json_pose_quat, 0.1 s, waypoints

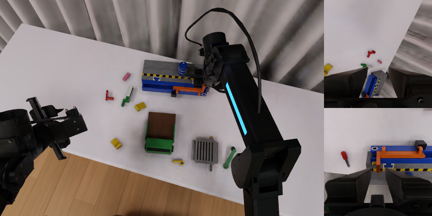R 536 -73 112, 27 3 -96, -11 99 0, 23. L 300 318 199, 71 7 -70, 63 38 67, 38. Camera 149 6 763, 38 7 -92, 20 -98 0
{"right": {"position": [0.536, -0.073, 0.112], "rotation": [0.135, -0.052, 0.989, 0.008], "gripper": 0.023}, "left": {"position": [0.300, 0.318, 0.199], "rotation": [0.300, 0.502, 0.775, 0.241], "gripper": 0.038}}

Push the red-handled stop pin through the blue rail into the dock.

{"right": {"position": [0.537, -0.101, 0.134], "rotation": [0.190, -0.056, 0.980, 0.023], "gripper": 0.025}, "left": {"position": [0.300, 0.317, 0.198], "rotation": [0.299, 0.501, 0.775, 0.243], "gripper": 0.037}}
